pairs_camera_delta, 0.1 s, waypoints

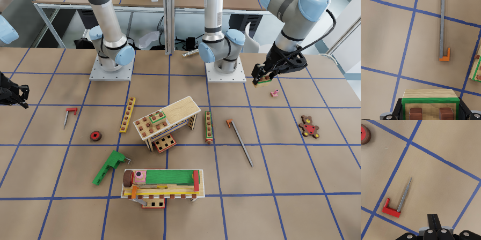R -644 -62 698, -5 50 87, -86 43 -29, 0. L 350 -168 724, -4 50 87, -96 21 -17, 64. Camera 809, 4 -50 -87

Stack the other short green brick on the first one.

R: position x=+0 y=+0 z=-1 rotation rx=-0.3 ry=-0.2 rz=-0.5 | L: position x=-32 y=+10 z=-7 rotation rx=+0.1 ry=+0.4 rz=+0.7 grip=-41
